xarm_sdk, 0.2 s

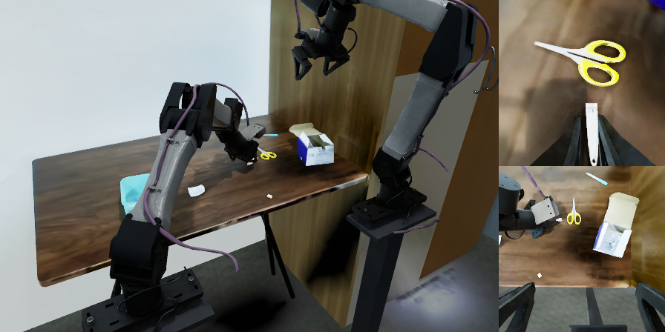R 276 -254 316, 46 -1 -89, 0 -100 1, 90. L 430 -155 14, 22 -62 -76, -95 -32 -1, 15. Camera -462 357 549, 76 -43 -48, -49 -87 0
right.set_servo_cartesian([276.1, -253.5, 315.6, 179.2, -27.3, 0.3])
right.set_gripper_position(850)
left.set_servo_cartesian([429.9, -155.0, 13.6, -179.5, -40.9, -71.4])
left.set_gripper_position(146)

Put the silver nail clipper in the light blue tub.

right.set_servo_cartesian([276.1, -253.6, 315.7, 179.2, -27.3, 0.3])
left.set_servo_cartesian([425.4, -151.1, 4.8, -180.7, -39.1, -70.7])
left.set_gripper_position(76)
